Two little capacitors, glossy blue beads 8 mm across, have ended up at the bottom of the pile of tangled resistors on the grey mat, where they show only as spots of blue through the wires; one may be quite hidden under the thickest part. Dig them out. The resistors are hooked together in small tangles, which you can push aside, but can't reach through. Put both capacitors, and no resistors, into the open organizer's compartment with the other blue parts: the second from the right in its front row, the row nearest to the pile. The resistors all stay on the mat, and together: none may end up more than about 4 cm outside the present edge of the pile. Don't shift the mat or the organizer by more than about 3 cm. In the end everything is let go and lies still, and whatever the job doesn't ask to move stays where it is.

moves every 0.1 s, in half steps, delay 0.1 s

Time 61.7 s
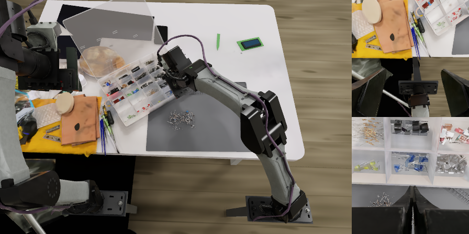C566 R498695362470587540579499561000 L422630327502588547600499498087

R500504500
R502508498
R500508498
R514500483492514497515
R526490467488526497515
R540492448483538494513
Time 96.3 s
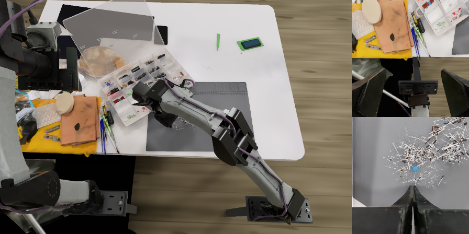C566 R492704332525594526577497437000 L422630327502588547600499498087

R475494524513500511500
R475494524513500511500
R475492524513500511500
R475494524513500511500
R475494524513500511500
R475494524513500511500
R475494524513500511500
R475494524513500511500
R475494524513500511500
R475494524513500511500
R475492524513500511500
R475494524513500511500
R475494524513500511500
R475492524513500511500
R473478525515498514500
R471464527516496516500
R469460529517484514500
R467456529515472512500
R469462529513462509500
R471466529511456507500
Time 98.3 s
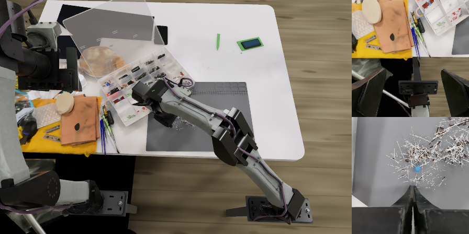C566 R492704332523594527582496443000 L422630327502588547600499498087

R477470528509466507500
R481476526509476507500
R483476526511486507500
R483474524511492509500
R485474525511498509500
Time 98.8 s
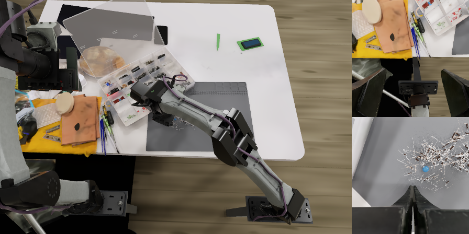C566 R491704332519594529591494459000 L422630327502588547600499498087

R485474525511500509500
R485474525511500509500
R485476525511500509500
R485476525511500509500
R486476523511502509500
